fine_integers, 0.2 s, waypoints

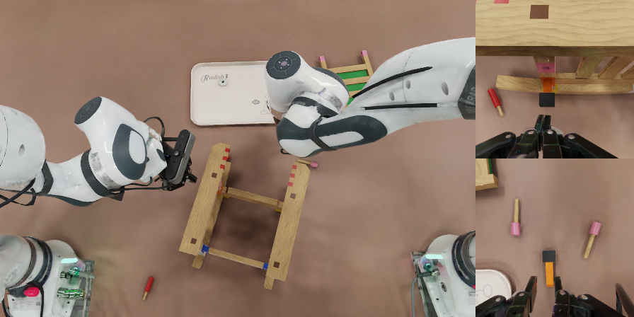R 352 -120 61, 1 -13 -99, -100 0 -1, 22. L 212 150 96, -13 -45 -88, -96 28 0, 0. Camera -82 7 1034, 35 2 -94, -1 -100 -2
35190,-12027,6053,21592,-21527,1491,2218,21212,15006,9593,16381,-21779,4033,0

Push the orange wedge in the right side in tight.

34992,-11813,7351,21662,-21496,1474,2218,21209,15011,9596,16379,-21796,4050,0
